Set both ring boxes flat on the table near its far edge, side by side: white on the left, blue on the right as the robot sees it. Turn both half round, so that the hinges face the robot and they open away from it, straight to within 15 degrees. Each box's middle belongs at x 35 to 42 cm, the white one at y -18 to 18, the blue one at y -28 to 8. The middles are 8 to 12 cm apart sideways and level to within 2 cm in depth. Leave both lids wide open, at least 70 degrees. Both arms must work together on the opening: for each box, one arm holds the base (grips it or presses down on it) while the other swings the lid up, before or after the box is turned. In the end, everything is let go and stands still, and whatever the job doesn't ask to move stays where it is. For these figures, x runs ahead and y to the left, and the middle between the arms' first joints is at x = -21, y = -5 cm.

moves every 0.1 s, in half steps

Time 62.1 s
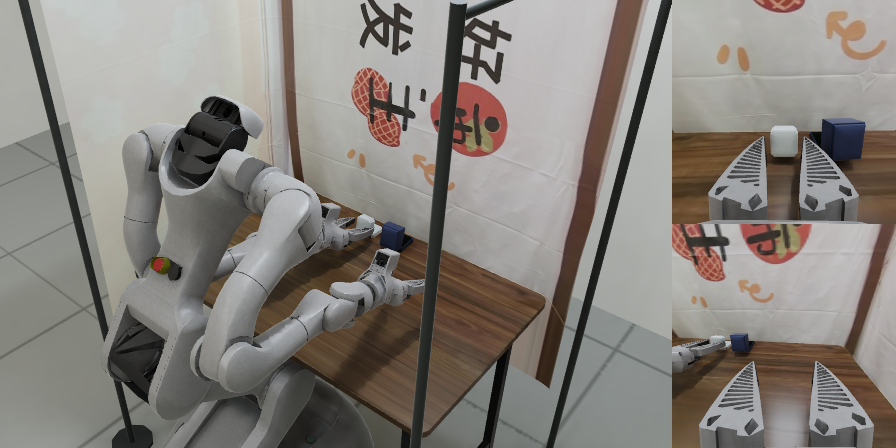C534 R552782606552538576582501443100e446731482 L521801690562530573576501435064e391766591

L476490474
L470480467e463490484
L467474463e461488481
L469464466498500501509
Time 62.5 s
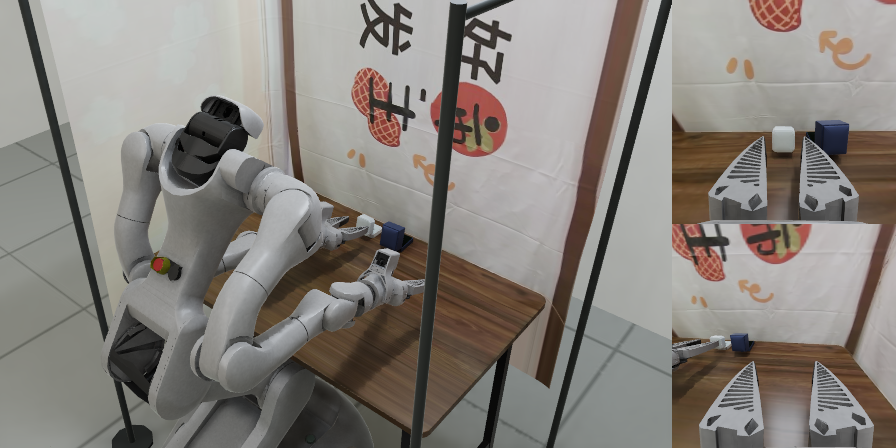C534 R552782606552538576582501443100e446731482 L516795683562530573576500435066e384764587

L471460472498500501509
L478456482500498500506
L484460487
L489472493
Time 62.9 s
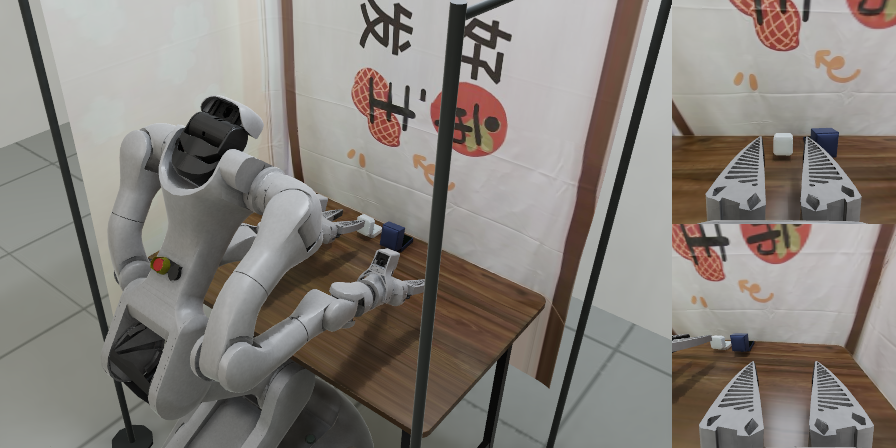C534 R552782606552538576582501443100e446731482 L513787679562530573576500435073e381762583

L492480496
L496492498
hold
hold
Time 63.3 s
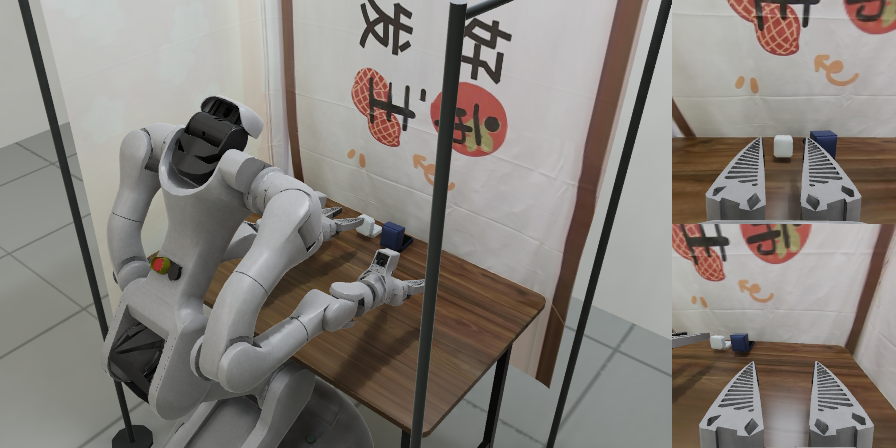C534 R552782606552538576582501443100e446731482 L512785679562530573576500435073e381761583

hold
hold
hold
hold
hold
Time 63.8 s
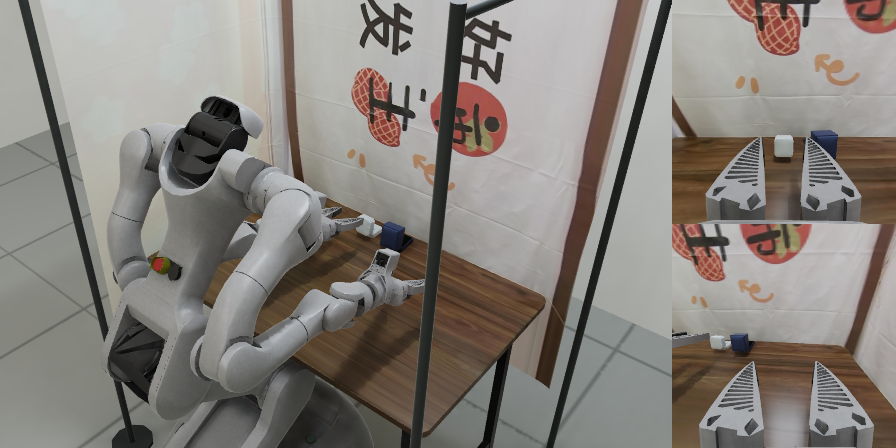C534 R552782606552538576582501443100e446731482 L512785679561530573577500436073e381761582

hold
hold
hold
hold
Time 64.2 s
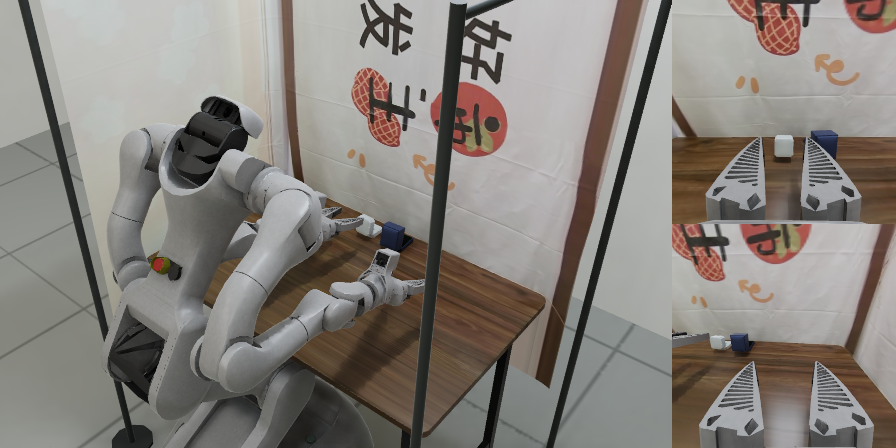C534 R552782606552538576582501443100e446731482 L512785679561530573577500436073e381761582

hold
hold
hold
hold
